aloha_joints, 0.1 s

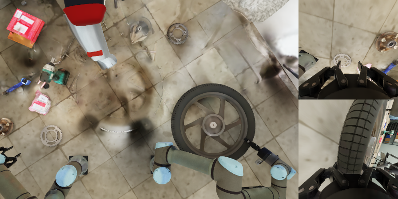R joints -6 -43 64 -69 -59 -77, 205 -927 88, 57 52 -63, 25 63 74, 84. L joints 152 -97 120 -106 -113 109, 149 651 178, 29 -28 -91, 69 72 0, 64. Camera 449 -196 1374, 3 -2 -100, 0 -100 2
[2.658, -1.691, 2.099, -1.857, -1.975, 1.894, 0.73, -0.110, -0.759, 1.114, -1.205, -1.033, -1.344, 0.96]

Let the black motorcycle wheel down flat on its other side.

[2.658, -1.691, 2.099, -1.857, -1.975, 1.894, 0.73, -0.109, -0.739, 1.093, -1.187, -1.029, -1.346, 0.69]
